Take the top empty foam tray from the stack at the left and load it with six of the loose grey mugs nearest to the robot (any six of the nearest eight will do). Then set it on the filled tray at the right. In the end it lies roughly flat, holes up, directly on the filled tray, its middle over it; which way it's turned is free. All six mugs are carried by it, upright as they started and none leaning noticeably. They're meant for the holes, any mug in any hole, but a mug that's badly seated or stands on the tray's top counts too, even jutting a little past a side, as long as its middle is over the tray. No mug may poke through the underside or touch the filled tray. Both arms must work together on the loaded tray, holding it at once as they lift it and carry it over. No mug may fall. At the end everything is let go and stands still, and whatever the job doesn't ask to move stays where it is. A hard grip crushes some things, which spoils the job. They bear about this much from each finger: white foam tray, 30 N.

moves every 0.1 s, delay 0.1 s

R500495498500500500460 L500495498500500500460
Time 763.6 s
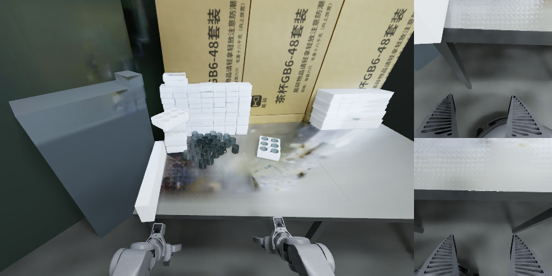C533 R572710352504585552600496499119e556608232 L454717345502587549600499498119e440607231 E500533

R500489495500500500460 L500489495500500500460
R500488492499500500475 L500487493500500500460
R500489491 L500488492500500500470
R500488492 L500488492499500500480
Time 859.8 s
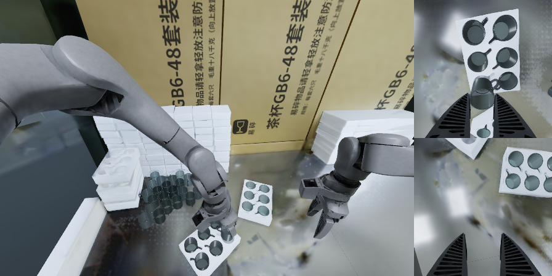C533 R598650333500600500521500598074e633543264 L523665340523596515449499586052e458510320 E500533

L503509499
L501508498
L500507499
L500506499
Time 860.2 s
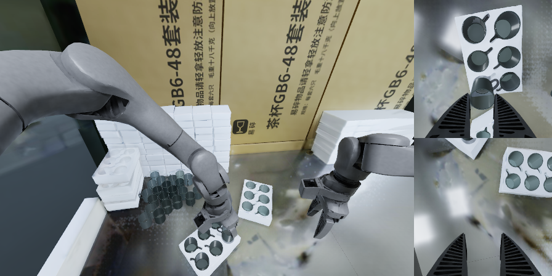C533 R598650333500600500521500598074e633543264 L524668340522596514449499586052e459512320 E500533

L501505499
L501505500
L501505500
L501505499
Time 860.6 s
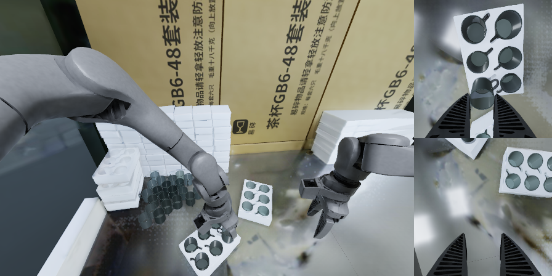C533 R598650333500600500521500598074e633543264 L524669340522596514449499586052e460513320 E500533

L501507500
L500508500
L500509499
L501509499
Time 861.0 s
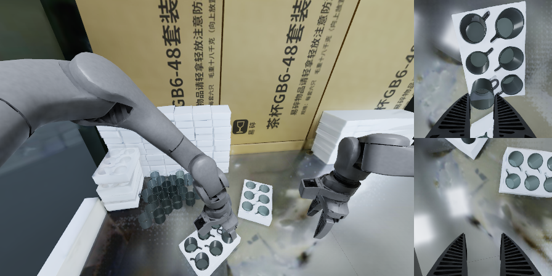C533 R598650333500600500521500598074e633543264 L524672340522596515449499586052e460515320 E500533

L501510499
L500510499
L500509499
L501508499
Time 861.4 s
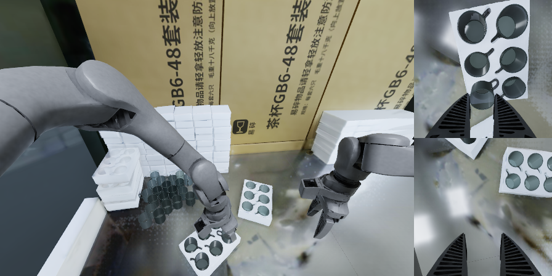C533 R598650333500600500521500598074e633543264 L524675340522596515449499586052e461518321 E500533

L501508499
L500507499
L500506499
L501505499
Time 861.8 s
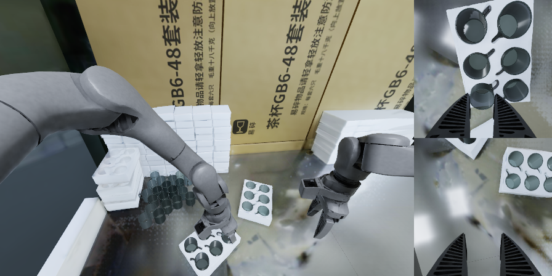C533 R598650333500600500521500598074e633543264 L524678340522596515449499586052e462520321 E500533

L501503499500499500514
L500502499500499500510
L500501499500500500505
hold
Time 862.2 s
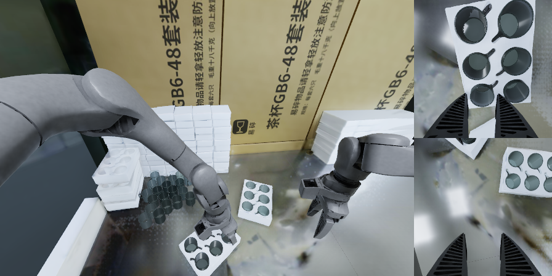C533 R598650333500600500521500598074e633543264 L524678340522596515448499586062e462521321 E500533

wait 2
L500495499
L500490499
L500486502
L499485503
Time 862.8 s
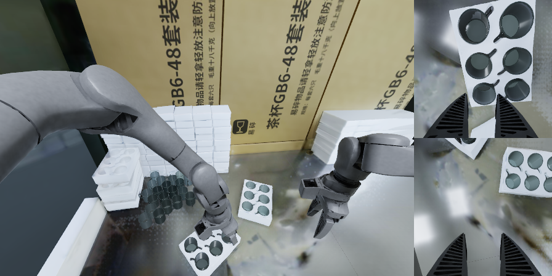C533 R598650333500600500521500598074e633543264 L525676339523596514449499586062e461519321 E500533

L498491502
L498497502
L498499501
L498499501
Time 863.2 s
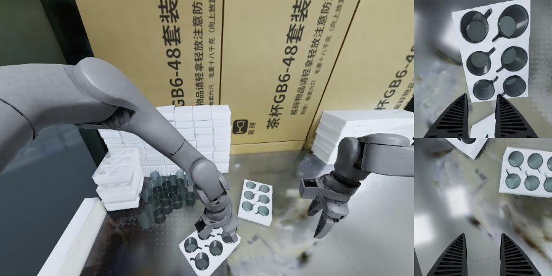C533 R598650333500600500521500598074e633543264 L525673340523596515449499586062e461517320 E500533

L498499501
L498499501
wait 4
L507500496499498498500e497503501
L525497486495492492500e490509503
L547492474489484484500e480518504
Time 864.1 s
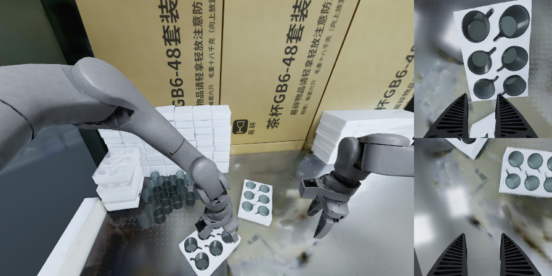C533 R598650333500600500521500598074e633543264 L527673338524596514446502584062e459518321 E500533

L561483472485475478500e469527504
L564473480481466476500e460536502
L554467496478459475500e452543498
L532468516475452477500e445548491
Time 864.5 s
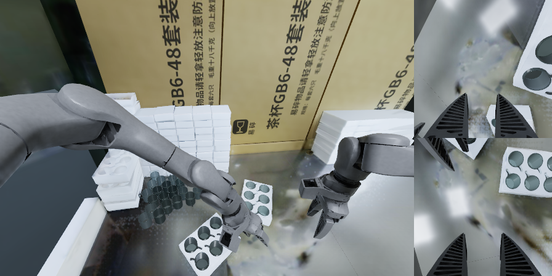C533 R598650333500600500521500598074e633543264 L552662330550587508425538553062e446528321 E500533

L502477533473448481500e440549483
L467494543471446487500e438548473
L434514541469445492500e438544465
L407533527468447497500e439536457
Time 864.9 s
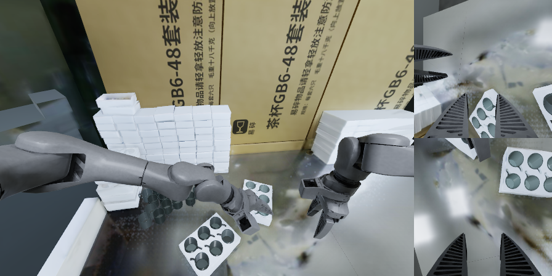C533 R598650333500600500521500598074e633543264 L551651345562577519428564474062e423545314 E500533

L391545508468451502500e444527452
L385550487469457506500e450518451
L388548468472463507500e457509453
L399541456475469508500e465502457
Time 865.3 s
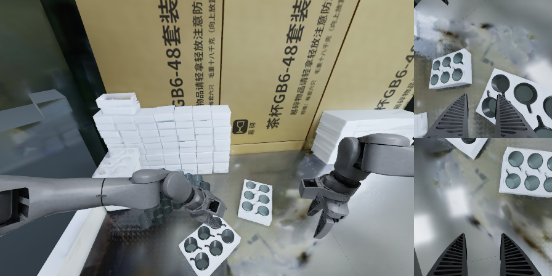C533 R598650333500600500521500598074e633543264 L509665347546586520467538414062e402554297 E500533

L416532454479476508500e473498464
L438523460484483507500e482497474
L462514472490490505500e490498485
L484507487496496502500e496499494
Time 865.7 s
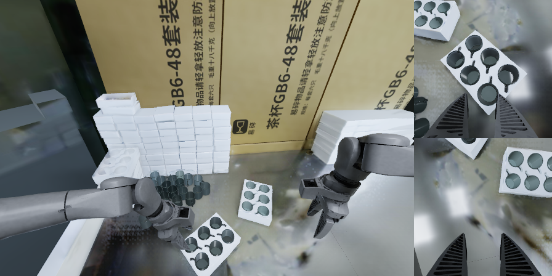C533 R598650333500600500521500598074e633543264 L479675331533594508495510401062e391554284 E500533

L495503496
L498502499
L499502499
L500502499
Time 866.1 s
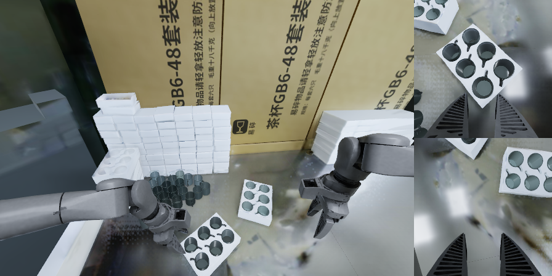C533 R598650333500600500521500598074e633543265 L477676330532594507495509401062e391553283 E500533

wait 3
R495503503e499501506
R481511512502497500500e495505517
R460522520504495501500e489513530
R436533518504493503500e482523539
R415542510504492505500e474534542
